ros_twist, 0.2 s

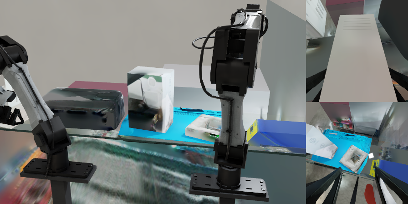R 300 -254 266, 64 19 -74, 23 -97 -5, 69. L 322 597 13, 75 -15 -64, -20 -98 0, 96. Camera -841 -181 580, 92 16 -36, 17 -99 0

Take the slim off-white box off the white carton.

right_twist: {linear: {x: 0.024, y: 0.082, z: -0.084}, angular: {x: 0.24, y: -0.33, z: 0.41}}
right_gripper: {position: 0.048}
left_twist: {linear: {x: 0.007, y: 0.013, z: 0.081}, angular: {x: 0.00, y: 0.01, z: 0.00}}
left_gripper: {position: 0.098}
